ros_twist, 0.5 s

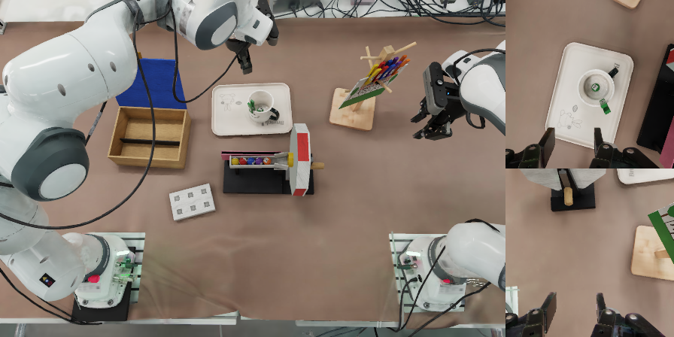R 328 -409 304, -5 22 -97, 99 -8 -7, 45. L 542 66 296, 12 -7 -99, -95 -30 -9, 44. Camera -43 27 1046, 32 1 -95, 0 -100 -1

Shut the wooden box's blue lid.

right_twist: {linear: {x: 0.000, y: 0.000, z: 0.000}, angular: {x: 0.00, y: 0.00, z: 0.00}}
right_gripper: {position: 0.045}
left_twist: {linear: {x: 0.025, y: 0.121, z: 0.013}, angular: {x: 0.34, y: 0.01, z: -0.07}}
left_gripper: {position: 0.044}
